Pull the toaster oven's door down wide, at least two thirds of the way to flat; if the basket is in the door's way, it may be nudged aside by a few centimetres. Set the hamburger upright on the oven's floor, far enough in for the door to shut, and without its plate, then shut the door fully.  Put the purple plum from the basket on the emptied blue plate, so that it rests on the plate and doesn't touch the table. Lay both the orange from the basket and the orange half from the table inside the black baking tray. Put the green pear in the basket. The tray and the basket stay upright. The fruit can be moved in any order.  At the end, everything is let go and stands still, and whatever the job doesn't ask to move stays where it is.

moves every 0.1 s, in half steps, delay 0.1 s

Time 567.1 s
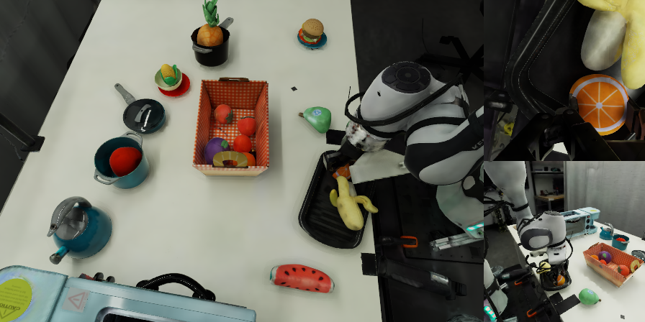C563 R567680337500600500402500479051e624519321

R497500500500500500510
hold
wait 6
R497474500
R496448498
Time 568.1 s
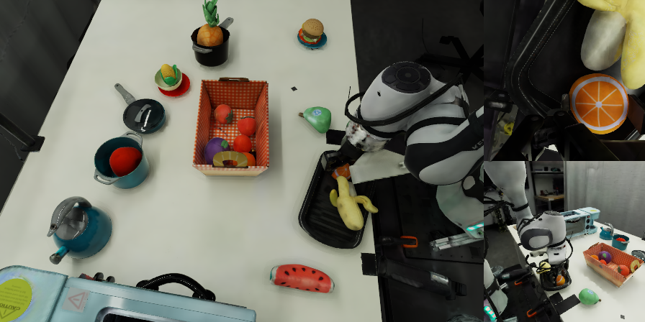C563 R567680337500600500402500479061e627518320

R476412485497494502500
R457386473495486506500
R423386445490472513500
R400396420485460516500
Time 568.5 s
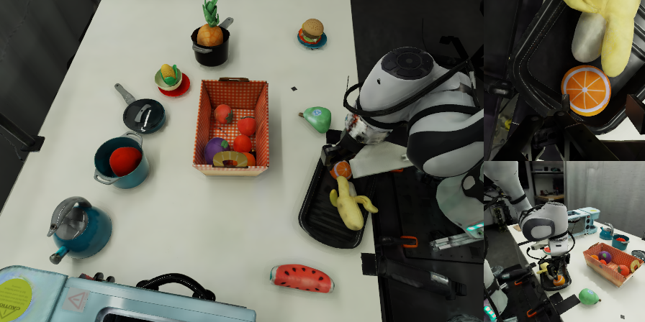C563 R562668335500600500403500474061e636517318

R382416403480452517500
R371434399478450514500
R367446403478450514500
R362452406477450512500
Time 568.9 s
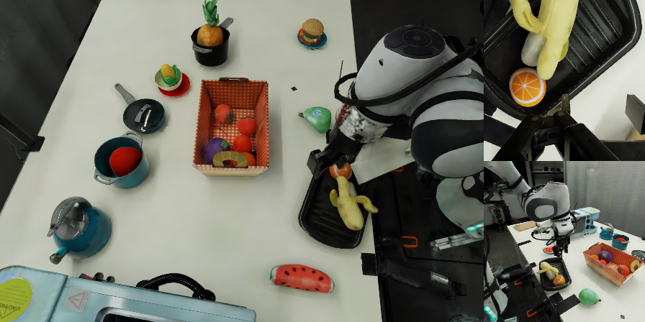C563 R546653321491599492413488452061e644517316

R357460407477450512500
R353468408477448510500
R347474410480448510500
R344476410480450510500
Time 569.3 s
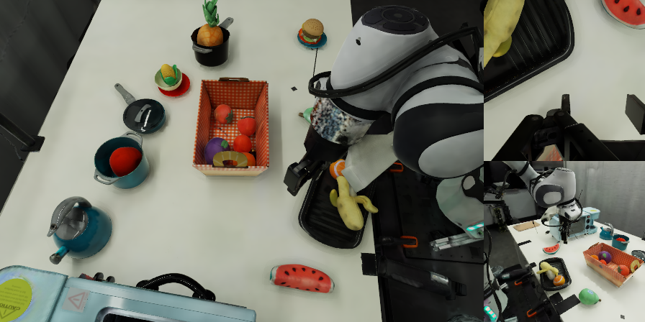C563 R528641307487597480430477433061e638517317

R341478409480450510500
R340478408480450510500
R337478407478448511500
R336478406478448511500
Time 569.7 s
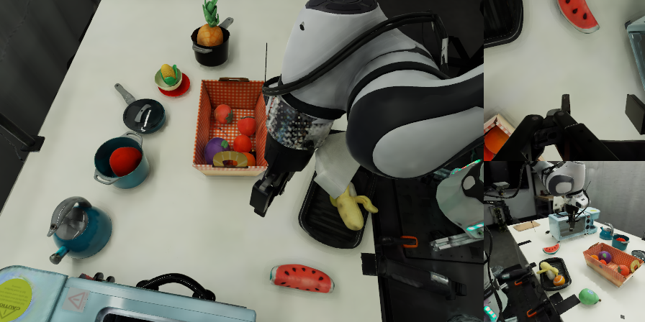C563 R510631294487594469451467420061e626519315

R338480404480450513500
R337482403480452513500
R351500405480456513500
R361514409480458510500
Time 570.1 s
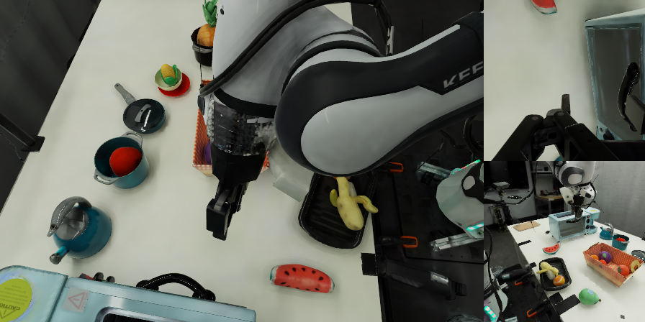C563 R492622281490591460474459413061e612523313

R390542427483470508500
R413562441486482505500
R438564461490490503500
R456554475491494502500
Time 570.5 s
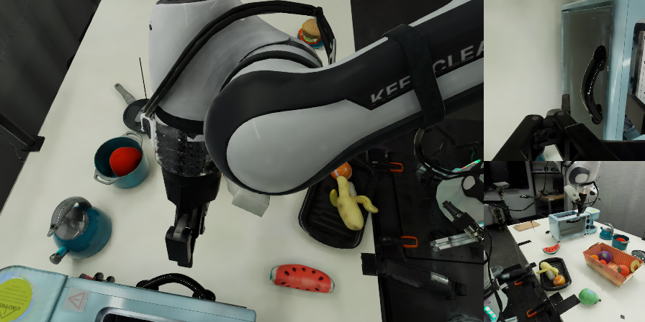C563 R482623272493589456485455412061e602528312

R465542484491498502500
R469534488491498502500
R472532489491498502500
R473534490491498502500
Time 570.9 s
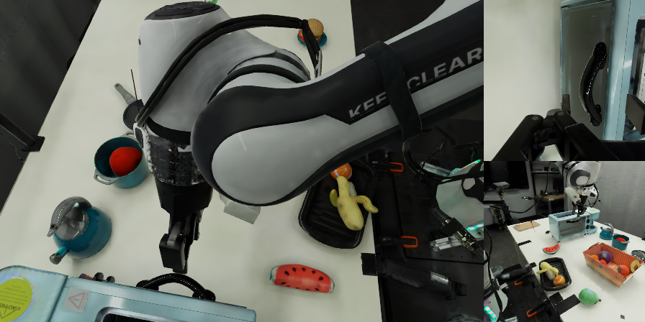C563 R480624271493589455486454412061e599530311

R475536494493500500500
R479534498
R484526502
R491512502
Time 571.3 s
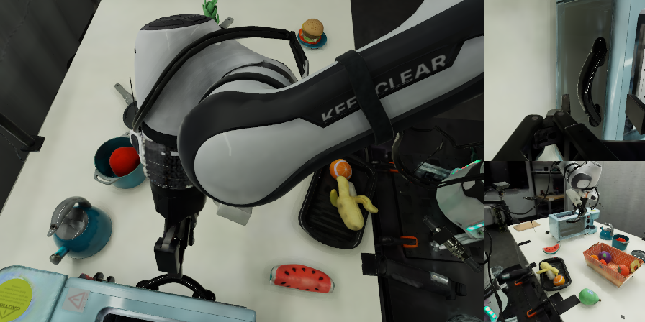C563 R477629270493587452487451414061e596532311

hold
R503490500
R506490501
R508492501
